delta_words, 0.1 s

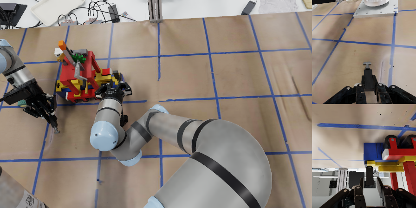R -198 684 409, -8 48 87, -100 1 -9, 32. L -464 739 277, 34 74 -58, -93 20 -30, 20. Camera 797, -5 91 41, 100 6 0

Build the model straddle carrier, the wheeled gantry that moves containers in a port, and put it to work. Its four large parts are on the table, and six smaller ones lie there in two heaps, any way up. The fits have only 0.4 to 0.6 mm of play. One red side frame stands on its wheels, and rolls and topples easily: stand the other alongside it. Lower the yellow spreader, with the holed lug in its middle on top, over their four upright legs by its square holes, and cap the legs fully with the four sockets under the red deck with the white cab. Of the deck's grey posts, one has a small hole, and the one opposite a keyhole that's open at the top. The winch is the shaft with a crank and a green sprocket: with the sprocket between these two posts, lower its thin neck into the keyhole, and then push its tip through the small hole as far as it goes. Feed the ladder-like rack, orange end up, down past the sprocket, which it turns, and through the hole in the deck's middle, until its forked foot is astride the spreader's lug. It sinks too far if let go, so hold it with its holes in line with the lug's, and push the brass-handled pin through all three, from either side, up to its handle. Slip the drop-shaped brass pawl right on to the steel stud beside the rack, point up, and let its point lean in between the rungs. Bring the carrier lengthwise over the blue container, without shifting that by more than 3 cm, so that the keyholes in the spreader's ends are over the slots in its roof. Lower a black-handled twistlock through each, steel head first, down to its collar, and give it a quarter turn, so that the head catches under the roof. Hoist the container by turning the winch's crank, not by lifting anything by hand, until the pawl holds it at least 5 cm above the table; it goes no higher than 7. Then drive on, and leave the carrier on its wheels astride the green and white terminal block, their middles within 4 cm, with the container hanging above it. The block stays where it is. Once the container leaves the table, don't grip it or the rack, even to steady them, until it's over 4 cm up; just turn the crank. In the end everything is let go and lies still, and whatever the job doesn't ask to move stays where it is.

R close 1 L left 1 up 39 away 35 tipaway 19 cw 15 tipright 6 close 20
